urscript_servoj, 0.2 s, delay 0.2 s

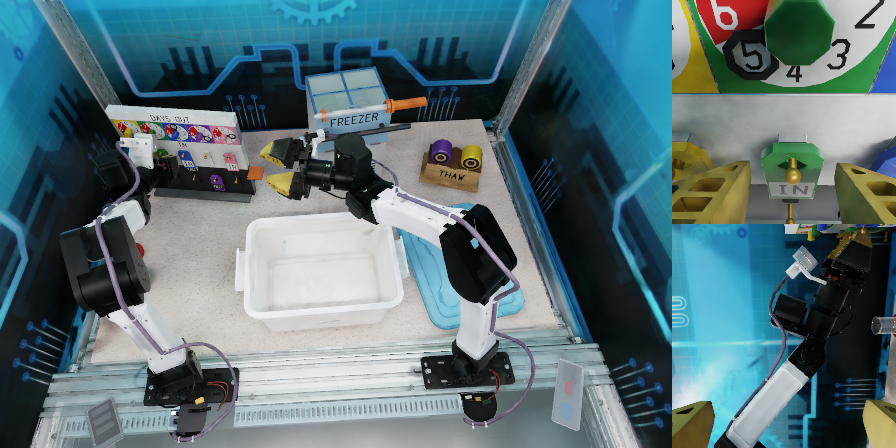R joints 37 108 79 28 -40 90, 367 111 300, 22 98 0, 0 0 -100, 73. L joints 18 106 65 20 25 9, 522 404 170, 93 -13 -34, -14 -99 -1, 43. Camera -183 2 945, 53 -3 -85, -5 -100 0
servoj([0.6501, 1.8823, 1.3701, 0.4972, -0.6956, 1.5629]) # right
rq_move(55) # right
servoj([0.3205, 1.8489, 1.1281, 0.3459, 0.4347, 0.1609]) # left
rq_move(137) # left

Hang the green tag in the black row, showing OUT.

rq_move(52) # right
servoj([0.3155, 1.8733, 1.1408, 0.3435, 0.4279, 0.1571]) # left
rq_move(134) # left
